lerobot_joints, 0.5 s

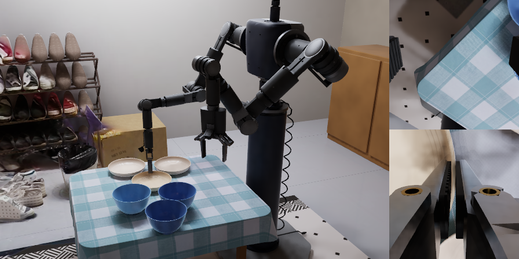R joints -65 85 84 -62 29 82 11, 551 -186 34, 7 37 -93, -17 -91 -38, 3. L joints -130 -106 88 -104 23 145 -32, 458 412 331, -4 -1 -100, 67 -74 -2, 74. Camera 997 1671 944, -33 -88 -34, -94 35 0
{"right_j1.pos": -64.7, "right_j2.pos": 85.2, "right_j3.pos": 84.4, "right_j4.pos": -61.7, "right_j5.pos": 28.5, "right_j6.pos": 82.0, "right_j7.pos": 10.9, "right_grip.pos": 4, "left_j1.pos": -130.1, "left_j2.pos": -105.6, "left_j3.pos": 87.7, "left_j4.pos": -103.8, "left_j5.pos": 22.8, "left_j6.pos": 144.7, "left_j7.pos": -32.2, "left_grip.pos": 99}

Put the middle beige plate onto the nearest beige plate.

{"right_j1.pos": -64.7, "right_j2.pos": 84.8, "right_j3.pos": 84.3, "right_j4.pos": -65.3, "right_j5.pos": 28.8, "right_j6.pos": 85.3, "right_j7.pos": 12.1, "right_grip.pos": 0, "left_j1.pos": -130.1, "left_j2.pos": -105.6, "left_j3.pos": 87.7, "left_j4.pos": -103.8, "left_j5.pos": 22.8, "left_j6.pos": 144.7, "left_j7.pos": -32.2, "left_grip.pos": 99}
